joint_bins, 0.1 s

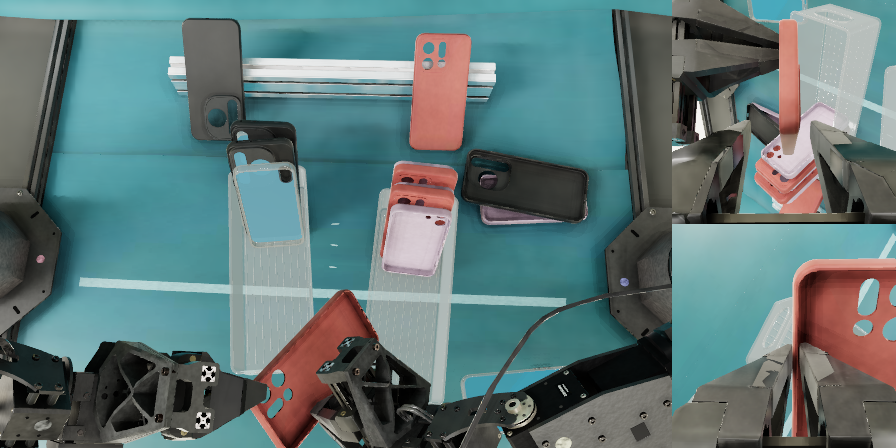R joints 30 1 13 -31 41 3, -174 -11 215, 1 69 -72, 72 50 49, 2. L joints -32 -12 18 32 46 45, -159 62 278, -1 -74 -68, 2 68 -74, 33. Camera -158 -31 790, 28 3 -96, 4 -100 -2

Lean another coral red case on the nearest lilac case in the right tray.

128 128 128 128 128 128 0 129 129 128 128 127 128 123
